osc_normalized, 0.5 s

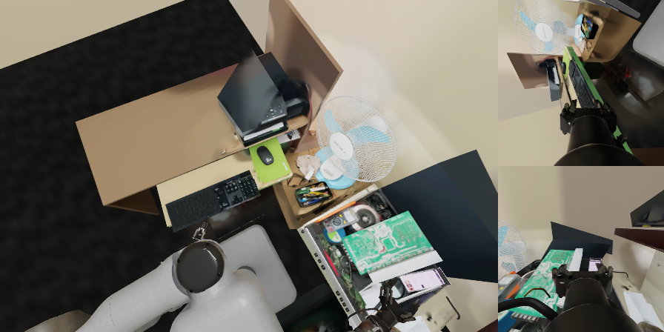R 538 -220 141, 96 11 -24, 12 -99 2, 88. L -20 342 24, 63 63 -45, -38 -26 -89, 50. Camera 125 219 1022, 13 25 -96, 89 -46 0

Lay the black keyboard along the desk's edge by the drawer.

[0.000, 0.000, 0.000, 0.000, 0.000, 0.000, -1.00, 0.078, 0.106, -0.198, 0.124, -0.419, 0.259, -0.13]
